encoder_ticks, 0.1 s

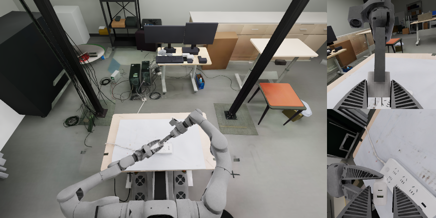R joints 2 -33 -99 -59 77 -64 61, 506 -24 141, -24 69 -68, 54 -49 -68, 46. L joints 70 73 50 -128 -38 3 0, 494 -1 134, 59 -75 -31, -81 -53 -26, 47. Camera -43 -5 1260, 62 -2 -78, -2 -100 1
2076,1670,925,1377,2922,1319,2747,46,2846,2873,2621,590,1615,2082,2047,47

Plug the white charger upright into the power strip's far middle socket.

2092,1677,882,1375,2972,1341,2729,45,2846,2873,2621,590,1615,2082,2047,3
